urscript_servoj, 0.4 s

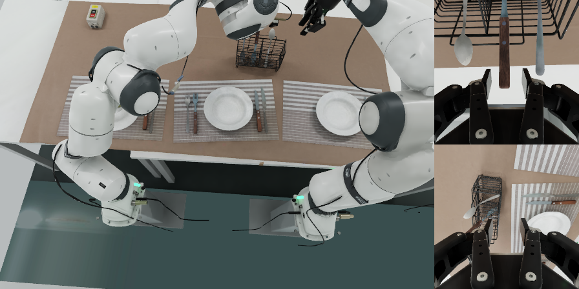R joints 7 0 -2 -100 18 100 89, 555 -267 291, -3 30 -95, -100 -8 0, 42. L joints -37 34 -15 -74 41 131 120, 650 -119 204, 59 -6 -81, 9 100 -1, 43. Camera -184 -3 1022, 35 2 -94, 7 -100 1
servoj([0.1282, 0.0012, -0.0299, -1.7477, 0.3203, 1.7492, 1.5470]) # right
rq_move(133) # right
servoj([-0.6520, 0.5946, -0.2701, -1.2955, 0.7183, 2.2915, 2.0863]) # left
rq_move(131) # left

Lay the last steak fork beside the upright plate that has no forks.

rq_move(134) # right
servoj([-0.6678, 0.6427, -0.2594, -1.2388, 0.7354, 2.2716, 2.0808]) # left
rq_move(133) # left
